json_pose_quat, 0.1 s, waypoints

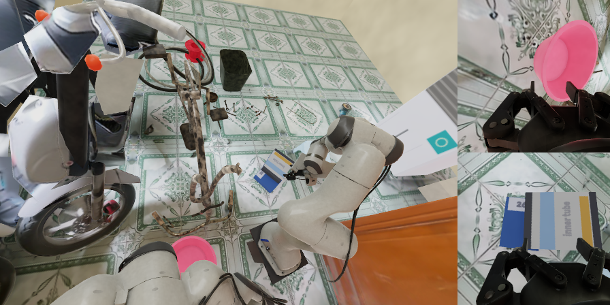R 317 -748 171, 44 15 -88, 49 -87 10, 88. L -120 -71 197, 46 22 -86, 77 38 51, 61. Camera 80 1 1229, 39 -34 -86, -38 -91 18
{"right": {"position": [0.317, -0.748, 0.171], "rotation": [0.015, -0.936, -0.258, -0.240], "gripper": 0.088}, "left": {"position": [-0.120, -0.071, 0.197], "rotation": [0.140, 0.511, 0.818, 0.225], "gripper": 0.061}}

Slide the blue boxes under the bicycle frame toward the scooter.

{"right": {"position": [0.301, -0.799, 0.147], "rotation": [0.043, -0.946, -0.240, -0.212], "gripper": 0.087}, "left": {"position": [-0.121, -0.071, 0.197], "rotation": [0.138, 0.512, 0.818, 0.223], "gripper": 0.060}}
